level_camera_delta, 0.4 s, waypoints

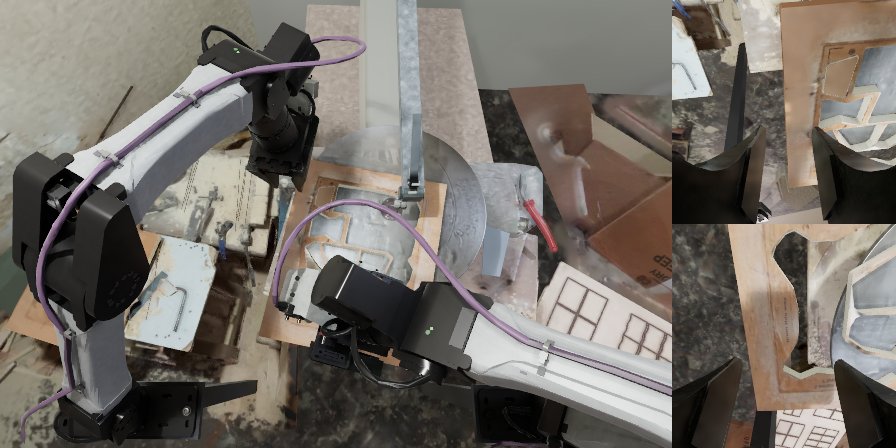R 25 655 61, -41 90 12, 26 -1 97, 76. L -85 659 288, 13 99 6, 97 -12 -23, 38. Camera 1102, -1 95 31, 100 1 0

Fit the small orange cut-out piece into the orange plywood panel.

R519479505498496498501 L502462492500501490502
